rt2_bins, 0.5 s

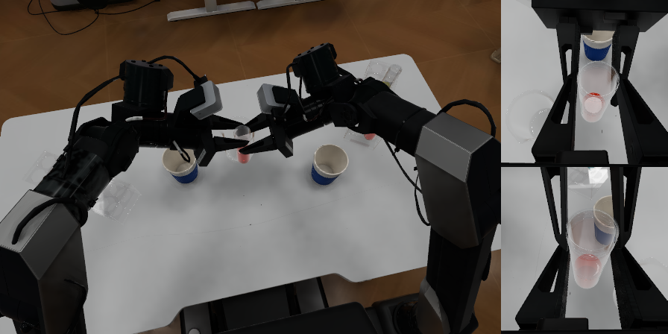R 374 -31 209, 2 90 -43, 100 -2 0, 32. L 373 -22 233, 1 -91 -42, -100 -1 0, 29. Camera 91 16 702, 42 -9 -90, -20 -98 0

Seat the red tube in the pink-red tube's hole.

0 128 128 128 128 128 127 112 128 128 127 128 128 128 255
